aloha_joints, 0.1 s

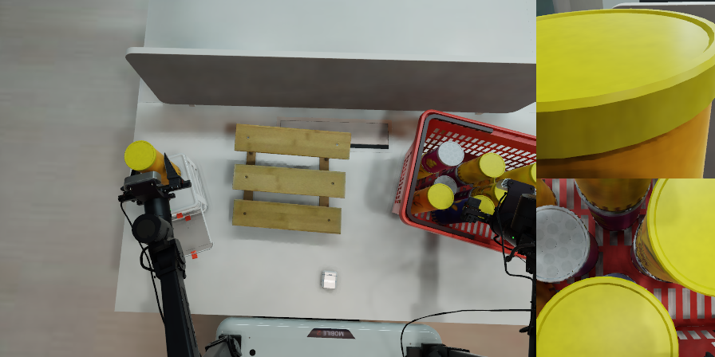R joints -6 99 103 -66 5 10, 412 -358 230, 41 -13 -90, -28 -96 1, 87. L joints 23 92 67 23 9 0, 494 487 306, 97 25 -7, 25 -97 1, 67. Camera 315 193 1079, 19 1 -98, 4 -100 -1
[0.408, 1.602, 1.168, 0.405, 0.161, -0.004, 0.76, -0.097, 1.730, 1.790, -1.159, 0.085, 0.166, 0.99]

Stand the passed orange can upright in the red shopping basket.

[0.382, 1.428, 1.053, 0.352, 0.317, 0.006, 0.29, -0.097, 1.665, 1.877, -1.293, 0.005, 0.021, 0.99]
